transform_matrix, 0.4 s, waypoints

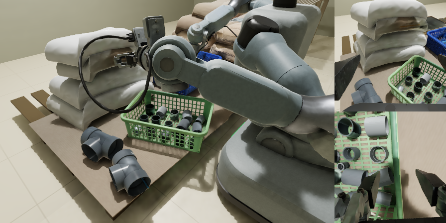R 419 2 204, 10 20 -98, 40 -91 -14, 53. L 296 448 525, 88 -36 -29, -38 -93 0, 101. Camera -207 848 756, 54 -61 -58, -75 -66 0
right matrix: 0.911 0.400 0.098 0.419 0.376 -0.905 0.197 0.002 0.167 -0.143 -0.976 0.204; gripper: 0.053
left matrix: 0.272 -0.380 0.884 0.296 -0.108 -0.925 -0.364 0.448 0.956 0.004 -0.293 0.525; gripper: 0.101

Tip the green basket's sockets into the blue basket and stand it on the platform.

right matrix: 0.916 0.398 0.057 0.421 0.383 -0.906 0.179 0.019 0.123 -0.142 -0.982 0.192; gripper: 0.052
